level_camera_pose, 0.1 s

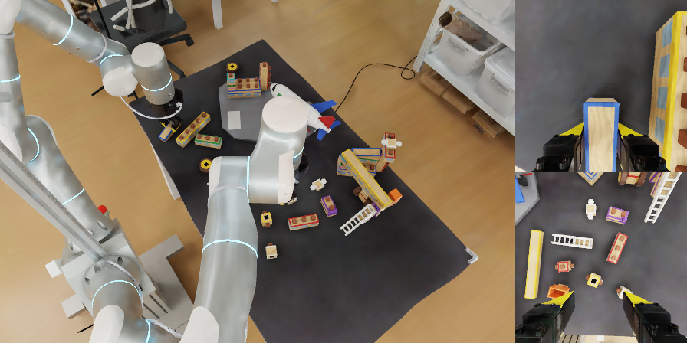R 57 1043 528, 0 100 0, 56 0 -83, 57. L -327 1243 910, 0 100 1, 85 0 -53, 32. Camera 1260, 0 87 50, 100 0 0
R514761382500600500556500417057 L418811478500600501585500447032

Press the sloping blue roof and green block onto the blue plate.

R514761382500600500556500417059 L418811478500600501584500447000
